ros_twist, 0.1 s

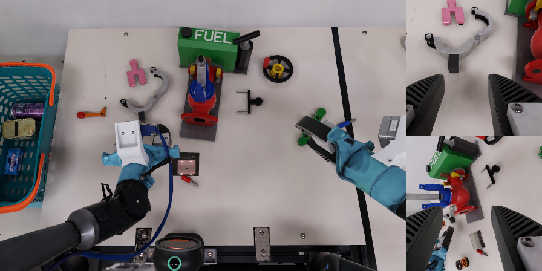R 259 -210 198, 68 45 -59, -30 -57 -77, 53. L 308 124 58, 78 2 -62, 8 -99 7, 49. Camera 106 -15 709, 28 1 -96, 0 -100 -1

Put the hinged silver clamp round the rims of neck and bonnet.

right_twist: {linear: {x: 0.000, y: 0.000, z: 0.000}, angular: {x: 0.00, y: 0.00, z: 0.00}}
right_gripper: {position: 0.053}
left_twist: {linear: {x: -0.002, y: 0.013, z: -0.002}, angular: {x: 0.03, y: 0.01, z: 0.01}}
left_gripper: {position: 0.050}
